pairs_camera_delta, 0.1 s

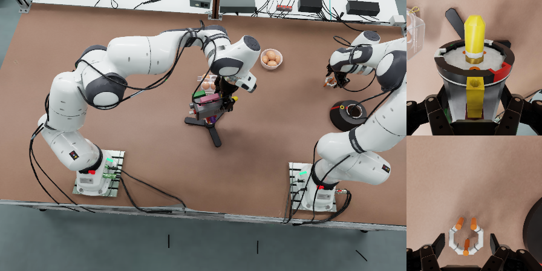R 697 -294 1440, -2 36 93, 36 87 -33, 76. L 69 -151 1176, -26 45 86, 32 88 -36, 75. Camera 1276, 1 -36 -93

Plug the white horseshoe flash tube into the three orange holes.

R: grip=-40 | L: position x=+6 y=+1 z=+22 rotation rx=+0.7 ry=-0.2 rz=+0.0 grip=-41
